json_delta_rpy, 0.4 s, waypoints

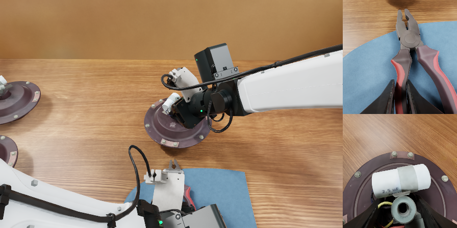R 415 -2 87, 47 52 -72, 75 -66 1, 39. L 191 17 22, 66 -1 -75, -3 -100 -1, 16. Camera 1 -1 531, 67 3 -74, 3 -100 -1

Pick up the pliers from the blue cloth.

{"right": {"position": {"x": 0.0, "y": -0.1, "z": 0.0}, "rotation": {"roll": 0.0, "pitch": 0.0, "yaw": 0.1}, "grip": 0.33}, "left": {"position": {"x": -2.1, "y": 0.2, "z": 14.1}, "rotation": {"roll": 6.0, "pitch": -10.3, "yaw": -1.1}, "grip": 0.00}}
